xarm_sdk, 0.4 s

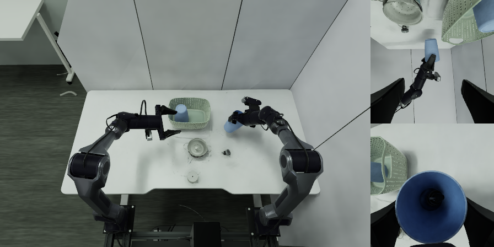R 427 -219 122, 39 35 -85, 3 -93 -37, 74. L 361 69 214, 23 -89 -39, 97 21 9, 85. Camera -84 10 1015, 48 2 -88, 2 -100 -1
right.set_servo_cartesian([426.7, -218.9, 122.3, -156.2, -22.1, -7.5])
right.set_gripper_position(634)
left.set_servo_cartesian([361.3, 69.0, 214.3, 166.7, 66.2, 89.8])
left.set_gripper_position(727)

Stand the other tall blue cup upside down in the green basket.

right.set_servo_cartesian([386.3, -165.9, 144.7, -143.4, -14.5, -14.5])
right.set_gripper_position(288)
left.set_servo_cartesian([361.2, 68.9, 214.5, 166.7, 66.1, 89.8])
left.set_gripper_position(729)
